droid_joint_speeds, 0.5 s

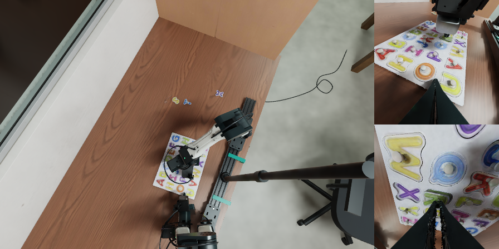R joints 52 111 65 -47 1 -57, 201 -12 24, -2 -4 -100, 95 32 -3, 8. L joints 26 94 8 -12 62 89, 155 165 19, 34 -81 -47, -88 -45 13, 0. Camera 166 119 1115, 11 -27 -96, -92 -39 0

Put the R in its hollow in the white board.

[0.00, 0.03, 0.00, 0.01, -0.01, -0.01, 1.00, -0.03, -0.02, 0.00, 0.01, -0.01, -0.03, 1.00]
